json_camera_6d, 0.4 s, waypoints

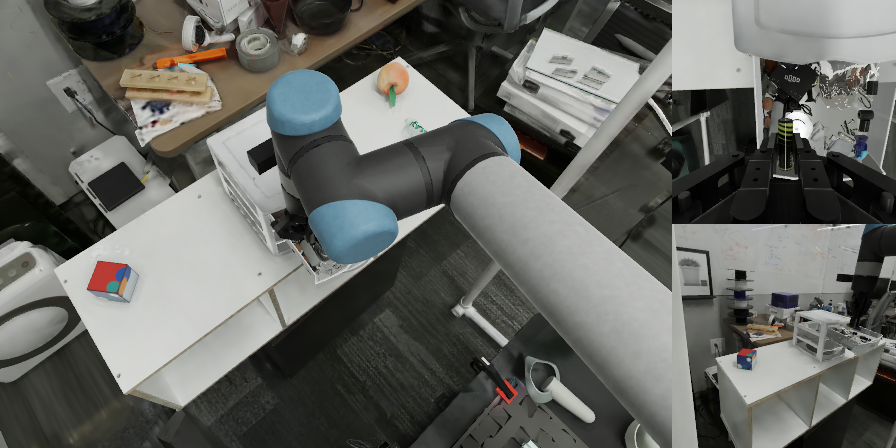R -33 9 720, 0 46 89, 80 -53 27, 14. Camera 844, 0 -46 -89
{"arm": {"position": [-0.033, 0.009, 0.720], "rotation": [-0.600, -0.711, 0.367, 0.800, -0.533, 0.275], "gripper": 0.014}}

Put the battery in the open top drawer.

{"arm": {"position": [-0.033, 0.019, 0.741], "rotation": [-0.597, -0.713, 0.367, 0.802, -0.530, 0.275], "gripper": 0.000}}
